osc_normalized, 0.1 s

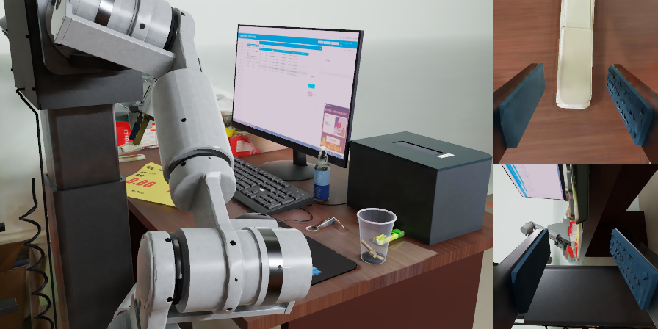R 67 -304 10, 60 80 1, 1 0 -100, 45. L 267 507 66, -44 6 -90, 8 100 2, 46. Camera -190 -1016 460, 47 83 -30, 87 -49 -1

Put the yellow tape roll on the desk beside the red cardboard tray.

[0.000, 0.000, 0.000, 0.000, 0.000, 0.000, 0.03, 0.095, -0.020, 0.020, 0.038, -0.046, 0.171, 0.02]
